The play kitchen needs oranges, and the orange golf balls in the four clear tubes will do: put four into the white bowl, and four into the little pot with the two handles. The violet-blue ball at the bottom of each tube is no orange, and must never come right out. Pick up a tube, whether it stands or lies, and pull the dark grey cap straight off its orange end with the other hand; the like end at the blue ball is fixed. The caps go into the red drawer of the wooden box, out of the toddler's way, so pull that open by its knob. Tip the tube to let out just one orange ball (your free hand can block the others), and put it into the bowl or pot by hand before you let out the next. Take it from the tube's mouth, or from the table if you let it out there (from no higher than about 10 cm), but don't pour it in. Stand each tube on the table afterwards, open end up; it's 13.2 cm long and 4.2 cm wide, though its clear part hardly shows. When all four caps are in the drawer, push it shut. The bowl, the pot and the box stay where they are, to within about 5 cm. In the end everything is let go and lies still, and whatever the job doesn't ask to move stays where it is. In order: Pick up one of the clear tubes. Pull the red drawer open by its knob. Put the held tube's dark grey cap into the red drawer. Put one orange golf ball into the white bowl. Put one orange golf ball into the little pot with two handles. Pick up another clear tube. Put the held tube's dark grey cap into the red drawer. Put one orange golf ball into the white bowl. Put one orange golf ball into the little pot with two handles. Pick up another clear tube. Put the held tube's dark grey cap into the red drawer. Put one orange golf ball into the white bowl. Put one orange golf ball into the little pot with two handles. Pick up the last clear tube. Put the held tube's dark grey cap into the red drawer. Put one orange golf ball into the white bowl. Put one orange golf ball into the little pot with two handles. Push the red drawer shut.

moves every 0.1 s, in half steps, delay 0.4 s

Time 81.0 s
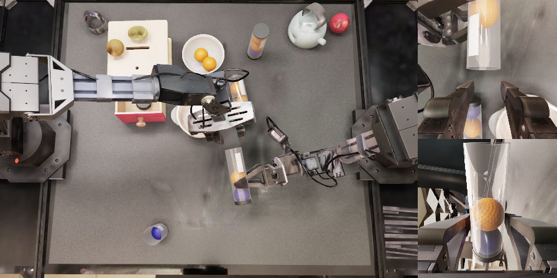C580 R518711259403509478494401485041 L516715285527594478404525485037

L506476494
L506478498
L506480502
L506482502
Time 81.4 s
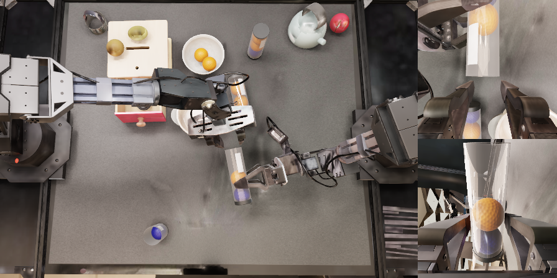C580 R518711259403509478494401485041 L516715283527594478404524485037

L506482502
L506480502
L504484502
L504490500
L504492502
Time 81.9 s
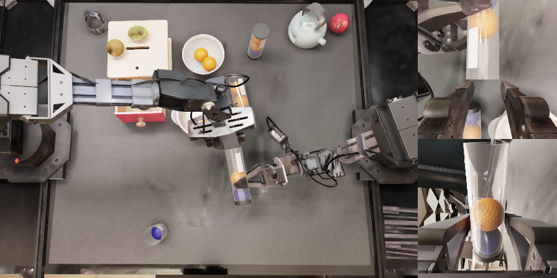C580 R518711259403509478494401485041 L516714282527594478404525486037

L504496502
L502498502
hold
hold
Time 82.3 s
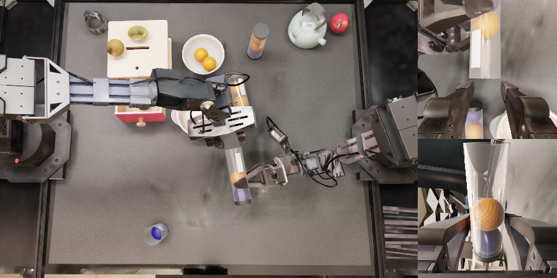C580 R518711259403509478494401485041 L517712282529593478405526486037

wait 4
R500488498486500497490
R498476496467502492490
R496464500457504490490
R498458498455502491490
R498460502455502491490
R498462506455504491490
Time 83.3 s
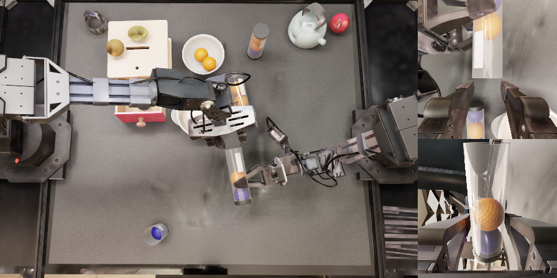C580 R518710259403510478491401494041 L517712282529593478405527486037

R500474506474504494490
R500488508490502497490
R502496508
R502496508
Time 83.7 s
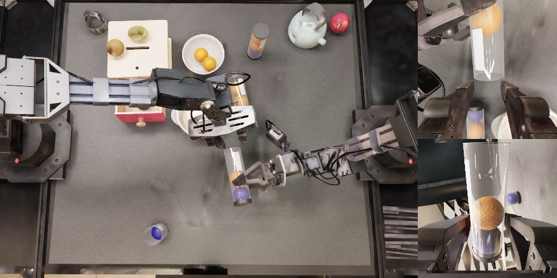C580 R517704259403510477486403519041 L517712282529593478405527486037

R501498510
R500496508
R500498508
R500498506
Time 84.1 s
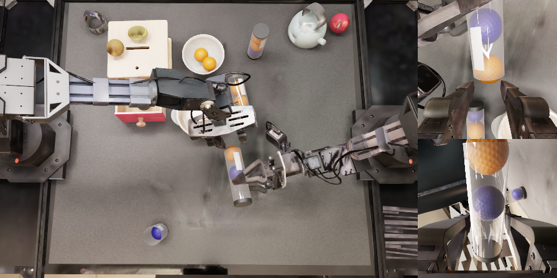C580 R517702259403510477484405527041 L517712282529593478405527486037

R500498504 L500502500500500500464
L500500500500500500464
L498500500500500500466
L500498500500500500466
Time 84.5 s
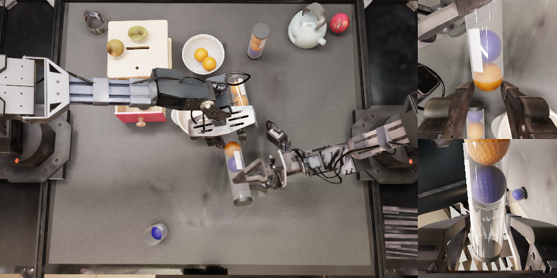C580 R517702259403510477484405527041 L517712282529593478405527486037

L500500500500500500466
L498500508
L495502516
R500512498514500505490 L495502520
R504524496531498508490 L495504524
R504536494539496508490 L497506520
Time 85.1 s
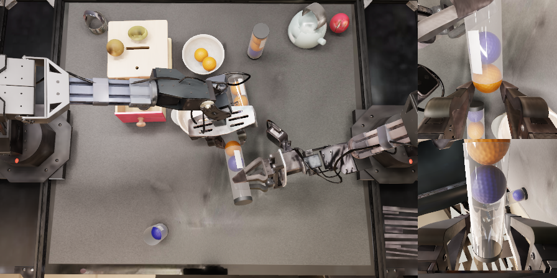C580 R517702260403510477484405527041 L517712282529593478405527486036

R504534492537496508490 L497506512
R504530492530496506490 L496506508
R504522492518496503490 L496504506
R501518490516496503490 L496506506
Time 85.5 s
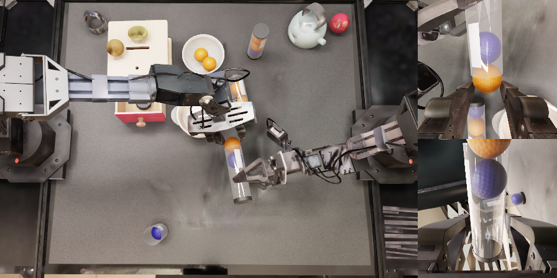C580 R517704260403509478488402513041 L517712285530593478405527486036

R502520492516496501490 L496504506
R500520494518498503490 L496506506
R502518494518498503490 L498504506
R500516494516496503490 L498504504
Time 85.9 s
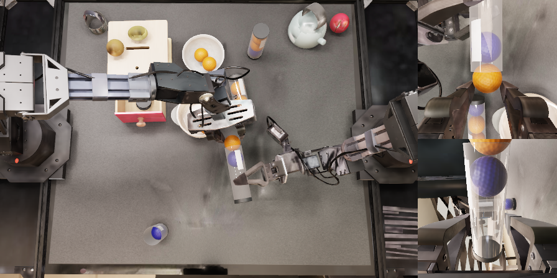C580 R518707260403509478491400500041 L517712286530593478405527486036

R500516494514496503490
R500512494510498501490 L498504500
R498508494 L498504500
R498506494
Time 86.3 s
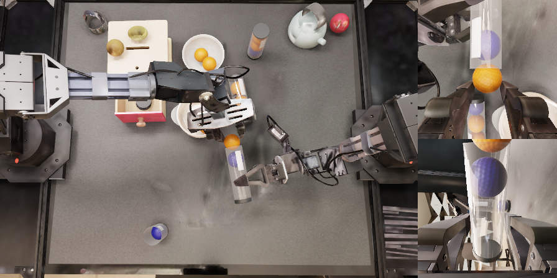C580 R518709260403509479493401490041 L516712287530593478405527486036

R498508494
R498506494
R498506494
R498504494
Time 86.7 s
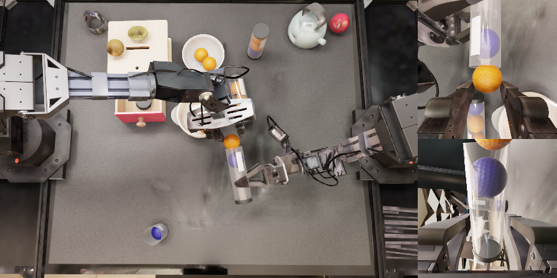C580 R518710260403509478494401486041 L516712287530593478405527486036

R500504494
R500502494
R502502496
hold
hold
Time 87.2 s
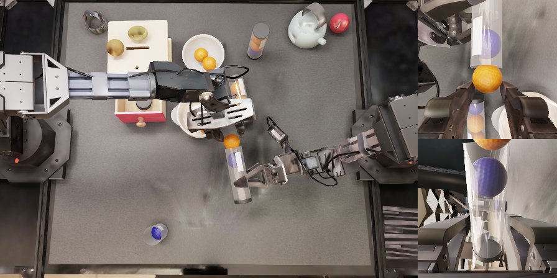C580 R518710260403509478494401485041 L516712287530593478405527486036

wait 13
L491500513506506504490
L484498527512512507490
R490502493512498505490 L470494540517522511490
R481502485527494508490 L461486550521528511490
R473504476537492510490 L455480547521532513490
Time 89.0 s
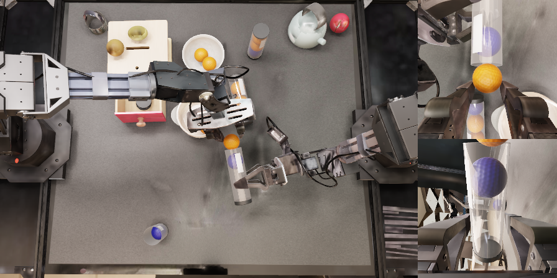C580 R518711259403510478494401485041 L516713287529593479404527487036

R470508472541492510490 L450474543519532513490
R470510470543492510490 L450470537517534511490
R470508470543492510490 L448472537517534511490
R468506472543492512490 L446486533515534513490
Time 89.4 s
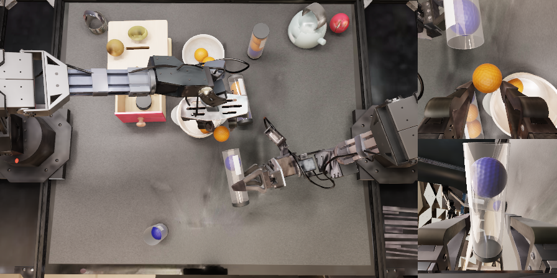C580 R515710258403508477499404471041 L508714294517598485402518506036

R468506472541492512490 L446496531513534515490
R468506472541492512490 L459516516511528513490
R468506472541492512490 L470532508509520510490
R466504470541492514490 L486538497504510504490
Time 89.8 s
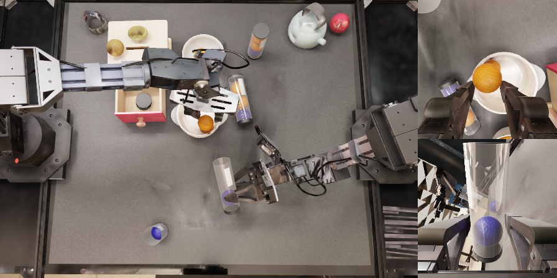C580 R510710252404508474508416446041 L499712300505600492405507529036

R466506472541492514490 L493546490
R468508470541492514490 L497542490
R468506470541492514490 L499534490
R468506470541492514490 L499520490
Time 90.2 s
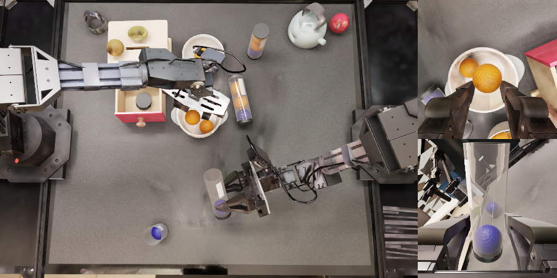C580 R505711248405507471517435426041 L493717303498600497409500541036

R466506470541492514490 L500510494
R466506470541494514490 L500506494500502500514
R466508470539494516490 L500502494500502500511
R462518464537492514490 L500500494500502500509
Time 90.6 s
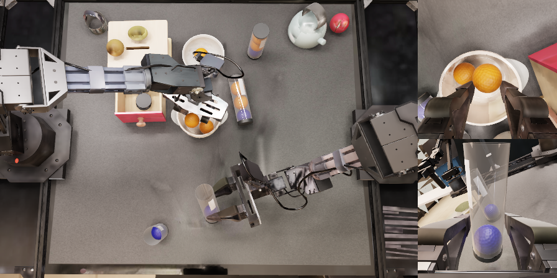C580 R500711244405507469526457414041 L493723303498600497409500542036

R454526461535494514490 L498502494
R462534468521496509490 L500488494
R474538473504496504490 L500474496
R485536489 L502446506
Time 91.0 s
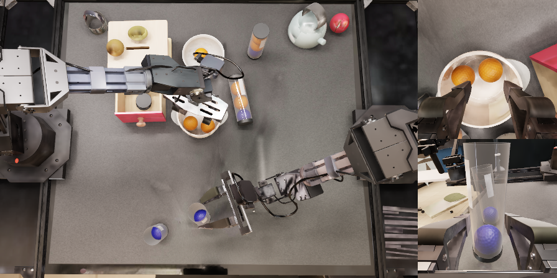C580 R494713238406507466534488407041 L493723303498600497409500542045

R490530497 L509422514
R494514498 L514414503505486488516
R494504500 L515424489507472484516
R496508502 L516436473509466479509
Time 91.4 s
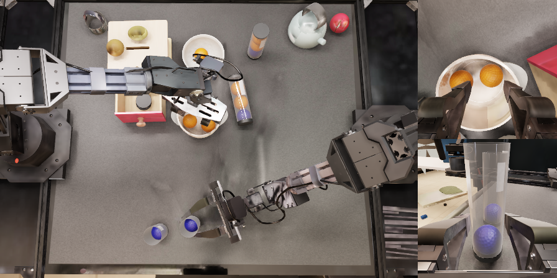C580 R489720233407507464536499407041 L492722302495600496410498543045

R498504502 L517446455509466477500
R498506500498500496524 L517456445507466476500
R498506502498502496524 L515460443503466476500
R498504500498502498520 L513462445500466474500
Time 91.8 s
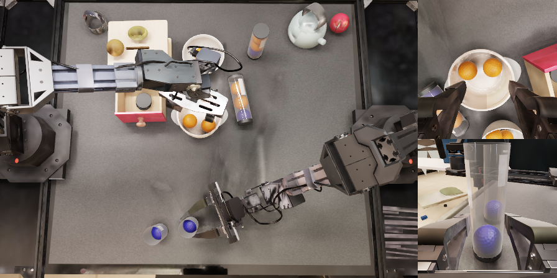C580 R488722233407506464536499407041 L493711301502600499405502530061

L513460449498466474500
R516494507 L512462457499472478500
R531486512 L510464465497476480500
R554476525 L507476484497486488500
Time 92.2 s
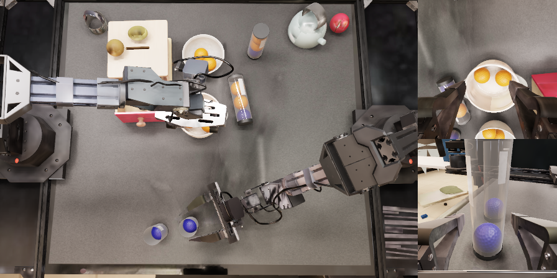C580 R488723233407507464536498407062 L496705290515599503401515508061

R566464532 L504484496500494492500
R562462532500504502500 L502490502
R555468549500510500500 L502490504
R548470565500516500500 L502490502
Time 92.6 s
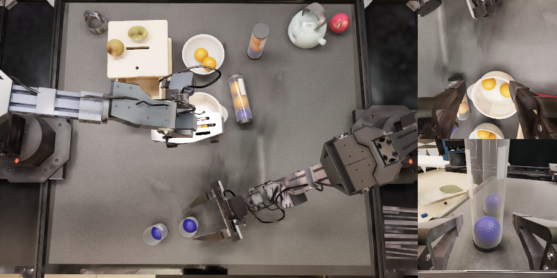C580 R493723235407508464536498407063 L497701283524597504403525493061

R546472573500520502500 L500490502
R529480556500516502500 L502492502
R526484563500518502500 L500496502
R532490574502520500500
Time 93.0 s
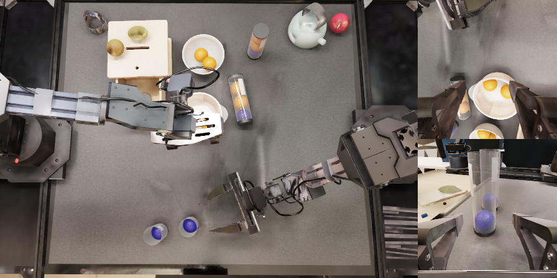C580 R503718241406508467533497406063 L498701283525597504404526493061

R539488588502526500500
R528490562502518500500
R528494562502518498500
R532496574502522498500
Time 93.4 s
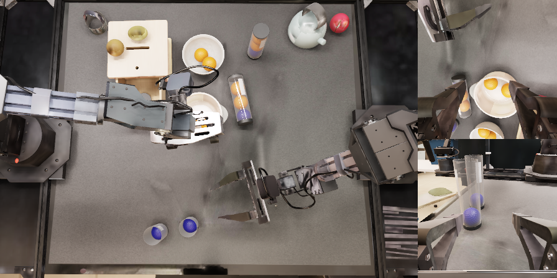C580 R508716250403507476524497403063 L498700283526596505404526492061

R537494590502526500500
R528498566502520500500
R528498564500520500500
R532498572500524498500
